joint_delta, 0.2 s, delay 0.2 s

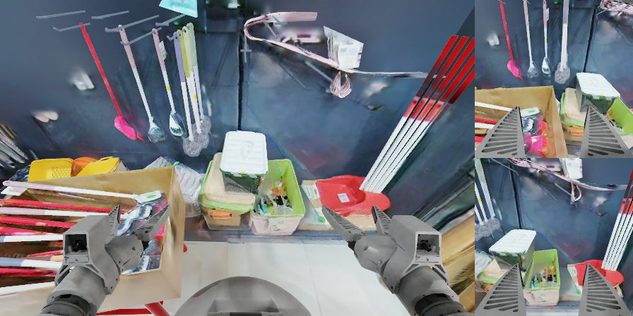R joints -128 4 8 -163 4 -17 5, 341 -270 390, 93 -3 -37, -3 -100 1, 119. L joints 128 -5 -9 -164 -6 17 -5, 339 270 392, 93 3 -37, 3 -100 1, 119. Base. Camera 54 26 825, 75 0 -66, 0 -100 0

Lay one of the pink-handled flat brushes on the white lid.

B504515478
